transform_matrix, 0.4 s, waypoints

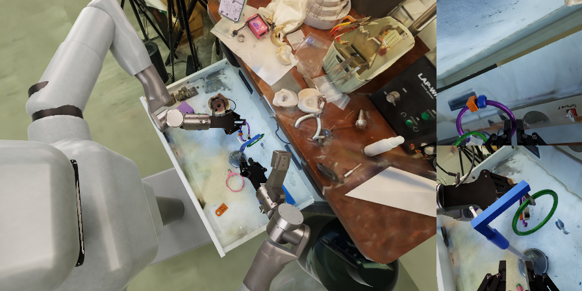R 384 43 166, -2 79 -61, 87 -29 -40, 23. L 429 187 138, 92 -20 -35, 32 89 33, 6. Camera 244 -56 924, 8 23 -97, 94 -34 0
right matrix: 0.500 0.866 -0.016 0.384 0.535 -0.294 0.792 0.043 0.681 -0.405 -0.610 0.166; gripper: 0.023
left matrix: -0.244 0.320 0.916 0.429 0.413 0.888 -0.201 0.187 -0.878 0.329 -0.349 0.138; gripper: 0.006

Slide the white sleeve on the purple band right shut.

right matrix: 0.378 0.923 -0.064 0.419 0.640 -0.211 0.739 0.036 0.669 -0.321 -0.671 0.170; gripper: 0.024
left matrix: -0.217 0.240 0.946 0.446 0.378 0.914 -0.145 0.186 -0.900 0.327 -0.289 0.141; gripper: 0.000
